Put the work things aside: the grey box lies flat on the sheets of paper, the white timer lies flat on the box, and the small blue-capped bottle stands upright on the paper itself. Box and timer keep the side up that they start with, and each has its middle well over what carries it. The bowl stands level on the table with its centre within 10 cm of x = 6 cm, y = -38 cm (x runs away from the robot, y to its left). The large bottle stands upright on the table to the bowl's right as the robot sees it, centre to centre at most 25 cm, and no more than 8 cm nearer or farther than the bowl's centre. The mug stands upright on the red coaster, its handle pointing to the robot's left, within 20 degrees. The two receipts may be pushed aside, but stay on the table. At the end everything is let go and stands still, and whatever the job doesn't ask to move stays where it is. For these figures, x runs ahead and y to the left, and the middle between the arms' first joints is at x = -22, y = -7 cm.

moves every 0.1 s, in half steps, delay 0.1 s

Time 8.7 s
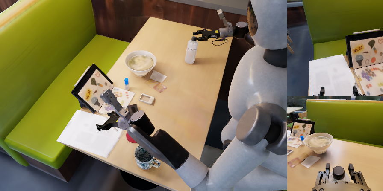C550 R575698535402518504503499600045e678683463 L455710390432557545555499584069e559700318

R485474431523490492500
R457506402536484486500
R433530398538482488500
R421542408538482488500
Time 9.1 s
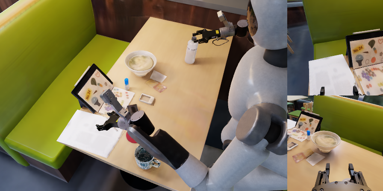C550 R570695521403524500495479598045e682681458 L455710390432557545555499584069e559700318

R412550414536480488500
R408548421536480488500
R402548429538480488500
R399546432539480489500
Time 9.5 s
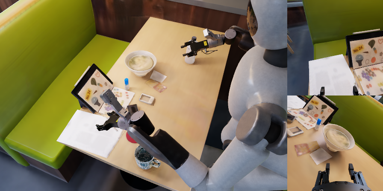C550 R553707506407535497480454587045e679683462 L455710390432557545555499584069e559700318

R393544442537480490500
R389542449537480490500
R398532468535482491500
R407524478529484492500
